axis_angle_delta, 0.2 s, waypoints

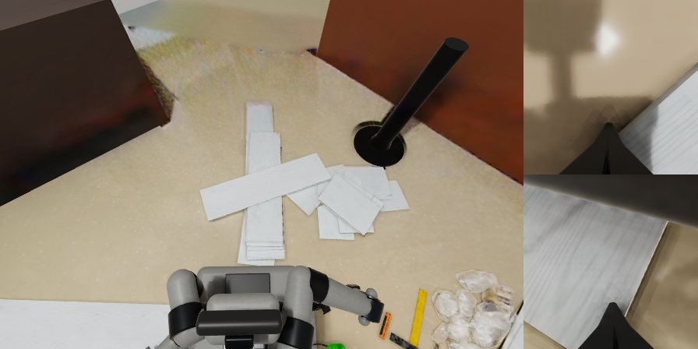R 4 -296 19, -42 64 -65, 90 41 -17, 0. L -173 430 14, -1 21 -98, 71 69 14, 0. Camera 34 -36 1331, 49 -3 -87, -2 -100 2

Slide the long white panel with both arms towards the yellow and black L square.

right position: 2.6 0.4 -0.1; rotation: 0.19 -0.35 -0.92 6.0
left position: 1.6 -0.3 -0.2; rotation: 0.73 -0.68 0.11 1.6
